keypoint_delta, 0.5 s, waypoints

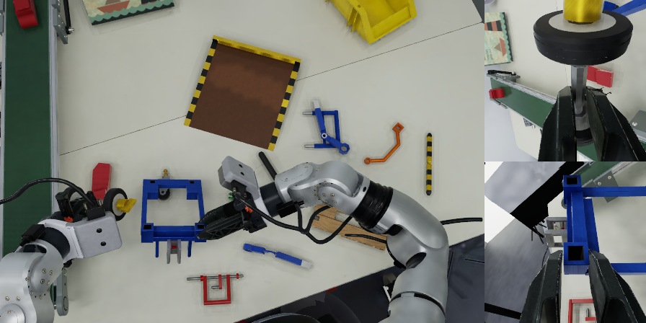R -59 803 177, -91 25 -34, -13 60 79, 18. L -228 766 206, 18 70 69, 16 68 -72, 10. Camera 947, 0 94 34, 100 0 0

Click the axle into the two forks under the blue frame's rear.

R544489539484484538492469503 L500500500499493507502506493
